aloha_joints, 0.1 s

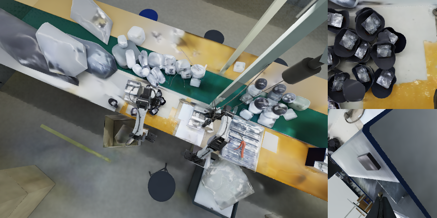R joints -4 118 106 -84 -47 25, 387 -165 169, -1 73 -68, -53 -58 -62, 2. L joints 13 77 98 -84 7 11, 278 301 301, 46 -2 -89, 0 -100 2, 98. Camera -29 76 1343, 25 10 -96, 42 -91 2
[0.222, 1.347, 1.705, -1.457, 0.122, 0.189, 1.00, -0.073, 2.065, 1.857, -1.460, -0.819, 0.433, 0.02]

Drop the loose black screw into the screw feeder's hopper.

[0.222, 1.347, 1.705, -1.457, 0.122, 0.189, 1.00, -0.065, 2.058, 1.849, -1.459, -0.831, 0.433, 0.00]
